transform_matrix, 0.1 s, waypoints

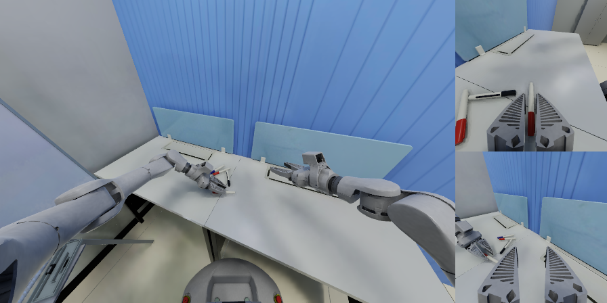R 520 -231 230, 82 34 -46, 38 -92 0, 74. L 541 43 35, -2 -75 -66, -100 3 0, 28. Base. Camera 54 23 664, 81 -1 -59, -1 -100 0
right matrix: 0.423 0.382 0.822 0.520 0.177 -0.924 0.339 -0.231 0.889 0.002 -0.458 0.230; gripper: 0.074
left matrix: -0.019 -1.000 -0.024 0.541 -0.664 0.031 -0.747 0.043 0.748 0.002 -0.664 0.035; gripper: 0.028
base: 0.000 0.000 0.000

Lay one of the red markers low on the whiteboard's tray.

right matrix: 0.425 0.383 0.820 0.519 0.169 -0.924 0.343 -0.231 0.889 -0.007 -0.458 0.229; gripper: 0.076
left matrix: -0.001 -1.000 -0.020 0.541 -0.673 0.016 -0.739 0.042 0.740 0.012 -0.673 0.034
base: 0.000 0.000 0.001
